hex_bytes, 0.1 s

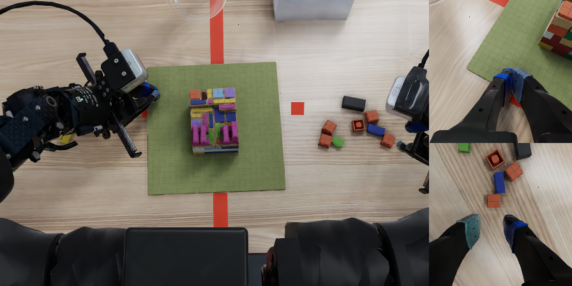R 249 805 251, -35 92 17, 44 0 90, 21. L -98 831 326, 69 61 39, 50 0 -87, 0. Camera 849, -1 96 29, 100 1 0

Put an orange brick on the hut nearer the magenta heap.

800800800800800800C398038038067F57EA807FFF
